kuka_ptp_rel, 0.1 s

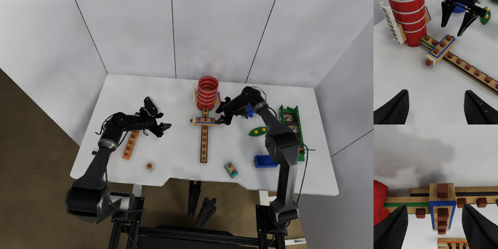R joints 17 126 -105 31 67 97, 427 -69 69, 0 51 -86, -100 1 1, 54. L joints -2 69 -54 -48 51 72, 303 169 213, 47 -61 -63, -79 -62 1, 55. Camera -149 49 993, 49 3 -87, 7 -100 1

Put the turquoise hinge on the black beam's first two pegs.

R: PTP_REL {A1 1.11, A2 -3.07, A3 2.75, A4 -2.11, A5 -0.34, A6 -2.08}
R: GRIP(55.8)
L: GRIP(55.2)
